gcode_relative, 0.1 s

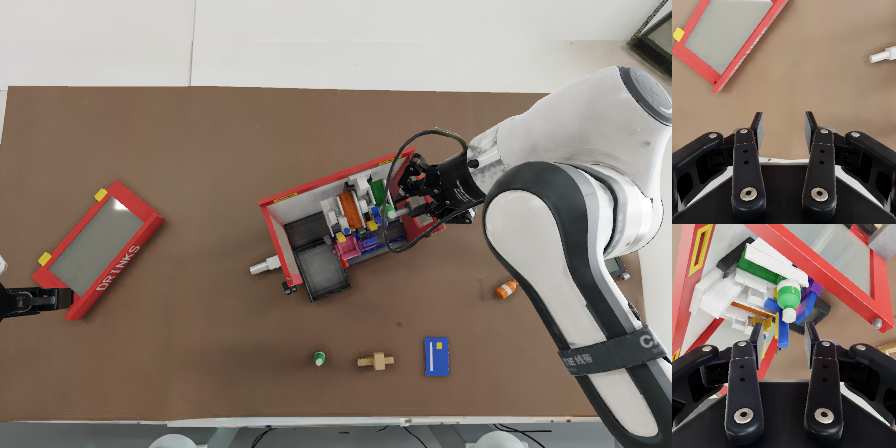R 573 -115 282, -10 44 -89, -59 -75 -30, 37. L 421 419 341, 0 1 -100, 6 -100 0, 41. Camera 451 20 890, 14 -2 -99, 0 -100 2

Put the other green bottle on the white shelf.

T1 G91 G1 X0.0 Y0.0 Z0.0 A0.0 B0.0 C0.0 S36.4
